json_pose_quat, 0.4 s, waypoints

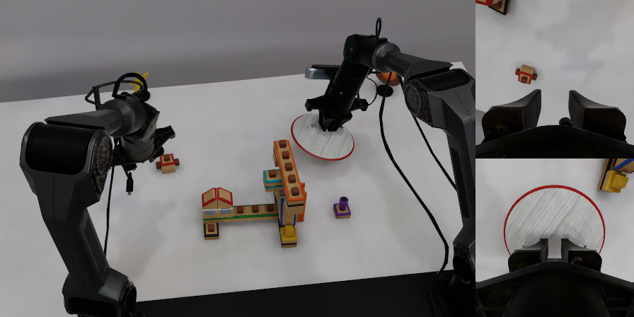R 452 -154 103, 0 23 -97, -15 96 22, 17. L 337 255 172, 41 6 -91, -40 91 -12, 31. Camera -489 151 1047, 68 -7 -73, -11 -99 0
{"right": {"position": [0.452, -0.154, 0.103], "rotation": [0.008, -0.074, 0.991, 0.113], "gripper": 0.017}, "left": {"position": [0.337, 0.255, 0.172], "rotation": [0.212, -0.211, 0.954, -0.016], "gripper": 0.031}}

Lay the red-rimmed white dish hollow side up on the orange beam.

{"right": {"position": [0.464, -0.096, 0.100], "rotation": [-0.023, 0.055, 0.971, 0.232], "gripper": 0.027}, "left": {"position": [0.339, 0.247, 0.164], "rotation": [0.137, -0.373, 0.916, -0.054], "gripper": 0.030}}
